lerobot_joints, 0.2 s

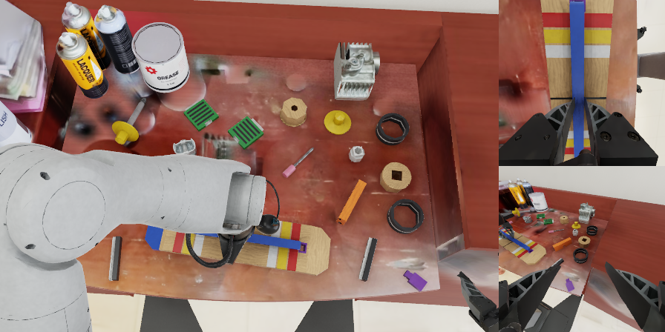R joints -132 -62 167 -129 15 48 82, 256 -398 198, 73 32 -60, 40 -91 1, 82. L joints 140 88 -124 -111 -95 31 -20, 323 26 44, 0 0 -100, -100 10 0, 18. Camera 103 -12 972, 38 2 -93, 6 -100 0
{"right_j1.pos": -131.9, "right_j2.pos": -62.1, "right_j3.pos": 166.5, "right_j4.pos": -129.4, "right_j5.pos": 15.4, "right_j6.pos": 47.8, "right_j7.pos": 82.3, "right_grip.pos": 100, "left_j1.pos": 140.0, "left_j2.pos": 87.6, "left_j3.pos": -124.2, "left_j4.pos": -110.7, "left_j5.pos": -94.7, "left_j6.pos": 30.8, "left_j7.pos": -20.1, "left_grip.pos": 22}

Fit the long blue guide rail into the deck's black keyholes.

{"right_j1.pos": -131.9, "right_j2.pos": -62.1, "right_j3.pos": 166.5, "right_j4.pos": -129.4, "right_j5.pos": 15.4, "right_j6.pos": 47.8, "right_j7.pos": 82.3, "right_grip.pos": 50, "left_j1.pos": 140.0, "left_j2.pos": 87.4, "left_j3.pos": -124.1, "left_j4.pos": -110.8, "left_j5.pos": -94.6, "left_j6.pos": 30.8, "left_j7.pos": -20.1, "left_grip.pos": 35}
